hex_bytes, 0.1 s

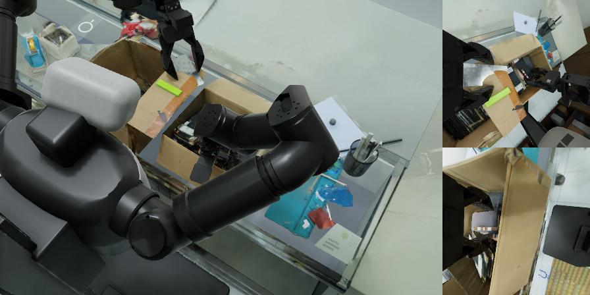R -4 1112 641, 5 93 35, -93 -9 35, 64. L -101 986 820, 21 88 -42, -89 0 -46, 62. Camera 1216, 0 87 50, 100 0 0

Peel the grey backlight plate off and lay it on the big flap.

80080080080180E8072578017FB7FE800800800298
